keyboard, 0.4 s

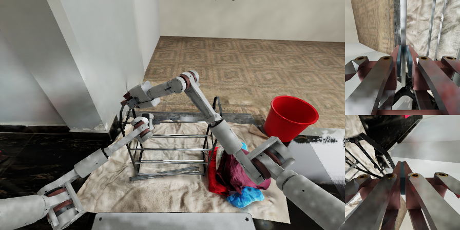R -206 455 530, -70 57 43, -48 -82 30, 0. L -109 710 649, 11 74 66, 0 67 -74, 8. Base. Camera 1051, 0 71 71, 100 0 0

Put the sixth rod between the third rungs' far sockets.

L> f4 w4 x8
